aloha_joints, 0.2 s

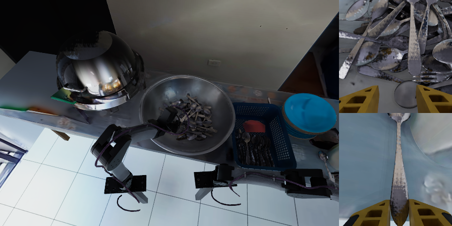R joints -108 153 132 -52 -46 -100, -61 -802 41, 62 -42 -67, -16 -90 41, 14. L joints -44 92 49 -3 -6 -8, 309 -43 100, 56 -39 -73, -56 -83 1, 33. Camera -185 -3 961, 54 -1 -84, -5 -100 -2
[-0.771, 1.613, 0.852, -0.057, -0.113, -0.139, 0.35, -1.882, 2.674, 2.308, -0.902, -0.802, -1.750, 0.15]

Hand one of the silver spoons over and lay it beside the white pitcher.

[-0.777, 1.600, 0.822, 0.037, -0.069, -0.106, 0.37, -1.890, 2.712, 2.277, -0.909, -0.879, -1.731, 0.00]
